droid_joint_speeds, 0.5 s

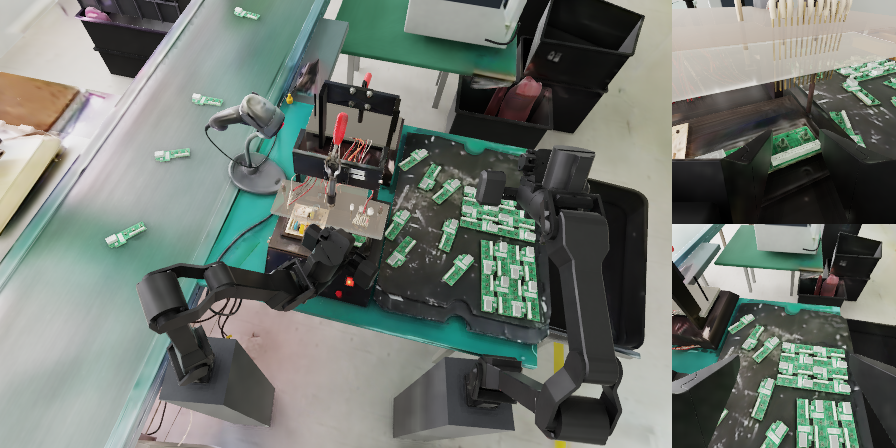R joints -1 69 75 -43 1 0, 352 -322 301, 80 -3 -60, -3 -100 1, 86. L joints -56 98 37 37 -22 -9, 296 -16 100, 78 -50 -37, -54 -84 0, 34. Camera -142 12 942, 50 2 -87, 8 -100 2

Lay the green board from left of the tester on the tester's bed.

[0.00, 0.00, 0.00, 0.00, 0.00, 0.00, 0.00, 0.00, 0.04, 0.00, 0.03, 0.00, -0.01, 0.41]
